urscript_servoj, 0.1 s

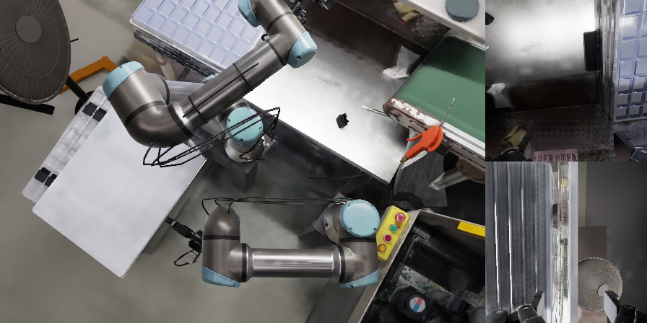R joints 219 -5 97 -269 -124 90, -393 273 -96, -10 99 -5, -4 5 100, 70. L joints 73 -126 111 -104 -81 -16, 382 292 437, 49 1 -87, -1 100 1, 88. Camera -326 -33 1478, 18 15 -97, 64 -77 0
servoj([3.8257, -0.0788, 1.6844, -4.6870, -2.1557, 1.5738]) # right
rq_move(52) # right
servoj([1.2666, -2.1904, 1.9395, -1.8132, -1.4142, -0.2758]) # left
rq_move(0) # left

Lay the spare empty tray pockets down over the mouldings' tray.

servoj([3.8028, -0.0675, 1.6492, -4.6639, -2.1328, 1.5723]) # right
rq_move(78) # right
